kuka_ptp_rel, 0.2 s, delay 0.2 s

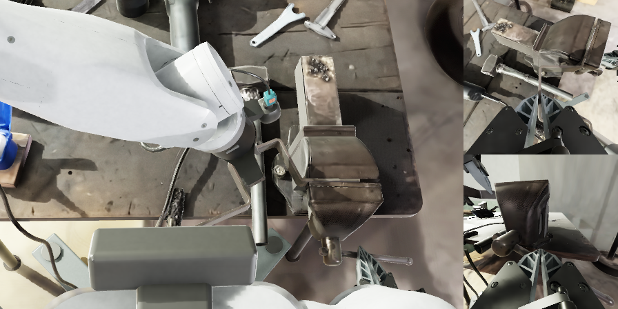R joints 13 84 -62 -117 33 -35 35, 157 -311 47, 98 16 -15, 16 -99 1, 0. L joints -31 -73 24 -119 -137 35 26, 289 -113 155, 16 -39 -91, -92 -39 0, 5. Camera -8 7 847, 39 -13 -91, -5 -99 12

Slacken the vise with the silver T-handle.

R: PTP_REL {A1 0.26, A2 6.12, A3 -4.95, A4 -1.58, A5 -8.96, A6 -0.99, A7 -2.93}
L: PTP_REL {A1 0.08, A2 -0.02, A3 0.04, A4 0.10, A5 0.07, A6 -0.06, A7 -0.02}
L: GRIP(0.0)
